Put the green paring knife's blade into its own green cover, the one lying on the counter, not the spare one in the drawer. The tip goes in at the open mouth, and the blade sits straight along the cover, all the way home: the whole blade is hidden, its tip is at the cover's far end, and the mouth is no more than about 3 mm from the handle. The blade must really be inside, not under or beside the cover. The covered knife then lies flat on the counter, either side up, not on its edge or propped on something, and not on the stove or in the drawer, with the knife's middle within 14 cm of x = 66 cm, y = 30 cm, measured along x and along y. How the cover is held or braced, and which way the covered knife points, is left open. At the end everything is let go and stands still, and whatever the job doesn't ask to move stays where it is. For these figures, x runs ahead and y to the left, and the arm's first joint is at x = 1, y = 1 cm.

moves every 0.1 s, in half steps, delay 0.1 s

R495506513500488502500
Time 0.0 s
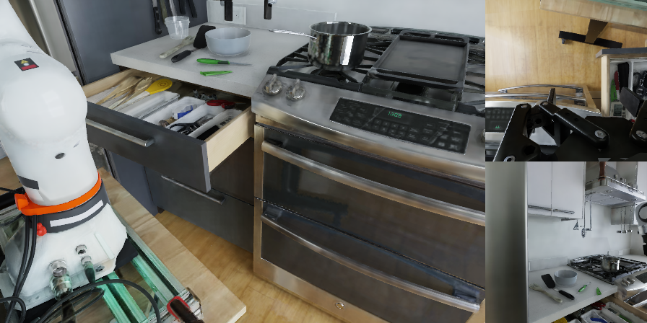C536 R499538419499597474417514553091e417460354

R489510526500476502500
R484516541497462503500
R481520553497452503500
R482522557495448503500
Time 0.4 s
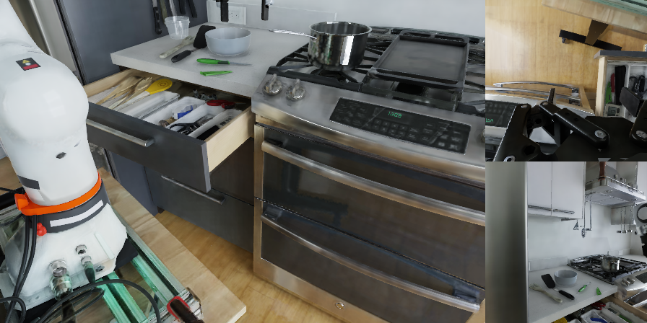C536 R496540425501596473408511538091e418460355

R484524558495444503500
R486524556493444502500
R488522557494442501500
R490520557494442501500
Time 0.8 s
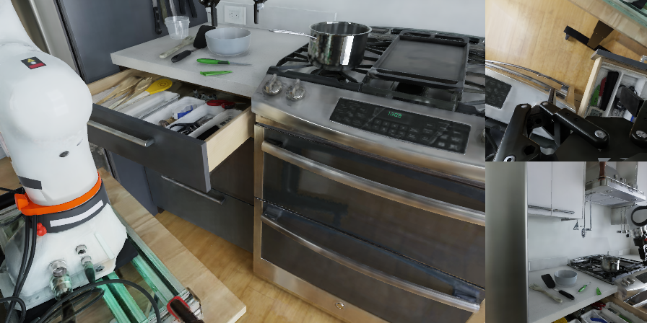C536 R492543433505596472402510516091e419460358

R490518559494442501500
R490518559494442501500
R489518561494442501500
R491518562494442499500
